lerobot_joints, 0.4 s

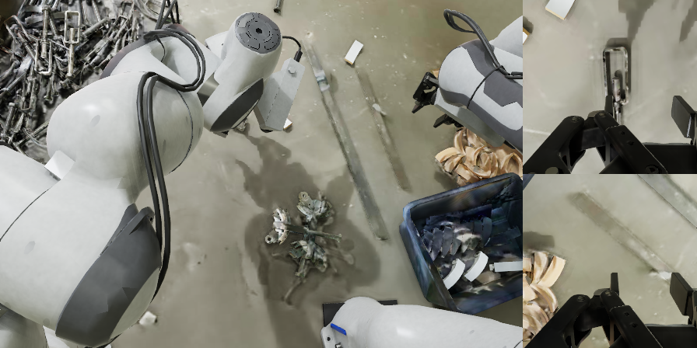R joints -12 -5 -4 -140 2 131 14, 434 -423 162, -7 7 -99, 55 83 2, 51. L joints -22 18 -13 -126 7 143 -108, 451 -16 81, -2 0 -100, -92 39 1, 58. Camera 111 122 1046, 21 -20 -96, -5 -98 20
{"right_j1.pos": -12.5, "right_j2.pos": -4.7, "right_j3.pos": -4.0, "right_j4.pos": -140.3, "right_j5.pos": 2.1, "right_j6.pos": 130.8, "right_j7.pos": 14.3, "right_grip.pos": 58, "left_j1.pos": -21.9, "left_j2.pos": 18.4, "left_j3.pos": -13.1, "left_j4.pos": -125.5, "left_j5.pos": 6.6, "left_j6.pos": 143.2, "left_j7.pos": -108.1, "left_grip.pos": 66}

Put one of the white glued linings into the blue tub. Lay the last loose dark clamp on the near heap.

{"right_j1.pos": -6.9, "right_j2.pos": 16.5, "right_j3.pos": -0.7, "right_j4.pos": -118.8, "right_j5.pos": -0.4, "right_j6.pos": 134.3, "right_j7.pos": 24.3, "right_grip.pos": 58, "left_j1.pos": -23.2, "left_j2.pos": 22.5, "left_j3.pos": -11.3, "left_j4.pos": -124.1, "left_j5.pos": 8.6, "left_j6.pos": 146.5, "left_j7.pos": -111.2, "left_grip.pos": 66}
